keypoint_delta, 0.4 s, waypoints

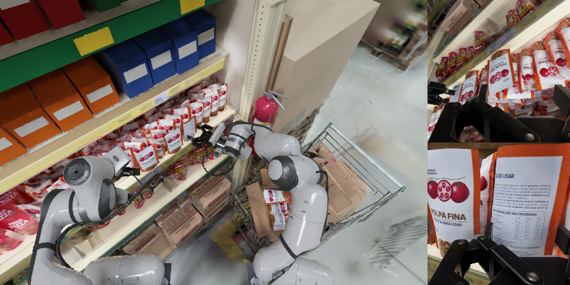R -115 1053 799, -90 0 44, 44 -1 90, 80. L -344 840 439, -2 88 47, -100 -3 2, 89. Camera 1133, 1 82 57, 100 -1 0

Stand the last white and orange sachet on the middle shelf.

R570498460498503496502505504 L500500500496500500505500500
